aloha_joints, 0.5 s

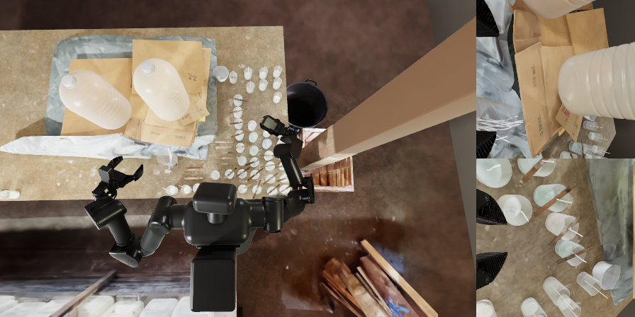R joints -12 -37 7 -121 20 50 65, 515 -244 161, 54 41 -74, 81 -51 31, 32. L joints 38 28 82 -150 34 70 -65, 268 442 318, 76 -30 -58, -37 -93 -2, 105. Camera 75 -84 1465, 17 0 -99, -2 -100 0
[0.655, 0.492, 1.431, -2.624, 0.597, 1.221, -1.127, 1.00, -0.207, -0.640, 0.129, -2.105, 0.349, 0.873, 1.138, 0.31]

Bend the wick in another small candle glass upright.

[0.655, 0.492, 1.431, -2.624, 0.597, 1.221, -1.127, 1.00, -0.219, -0.667, 0.118, -2.090, 0.408, 0.846, 1.224, 0.30]
